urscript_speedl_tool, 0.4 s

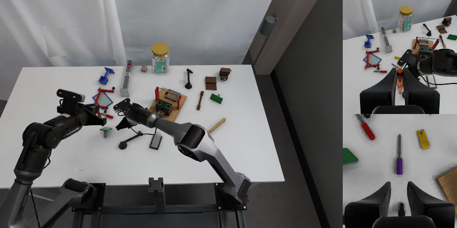R -183 885 472, -24 91 33, 80 -1 60, 25. L -259 613 377, 25 61 75, 95 -1 -30, 9. Camera 951, 1 87 50, 100 -1 0

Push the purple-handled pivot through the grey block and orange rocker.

speedl(in_tool([-0.002, 0.000, 0.017, 0.00, 0.00, 0.00]), a=5) # right
rq_move(188) # right
speedl(in_tool([-0.001, 0.000, 0.001, 0.00, 0.00, 0.00]), a=5) # left
rq_move(255) # left
